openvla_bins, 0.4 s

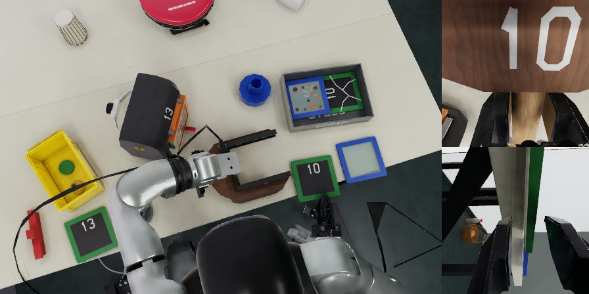R 253 128 949, -2 -97 25, 1 -25 -97, 28. L -46 77 930, -2 23 97, 28 94 -21, 22. Camera 955, 0 -24 -97

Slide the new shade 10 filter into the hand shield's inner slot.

126 119 130 128 128 126 87 128 128 128 128 128 128 0
